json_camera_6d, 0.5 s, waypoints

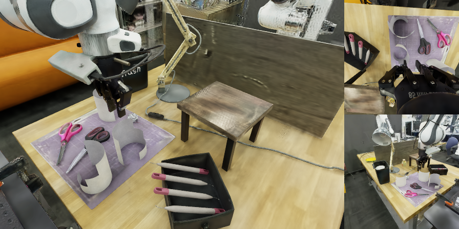R -154 -13 573, 1 79 61, -77 -38 51, 36. Camera 486, -1 -79 -61
{"arm": {"position": [-0.154, -0.013, 0.573], "rotation": [-0.633, 0.475, -0.611, -0.774, -0.379, 0.507], "gripper": 0.036}}

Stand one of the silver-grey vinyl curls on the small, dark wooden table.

{"arm": {"position": [-0.154, 0.033, 0.612], "rotation": [-0.639, 0.466, -0.612, -0.769, -0.386, 0.510], "gripper": 0.036}}
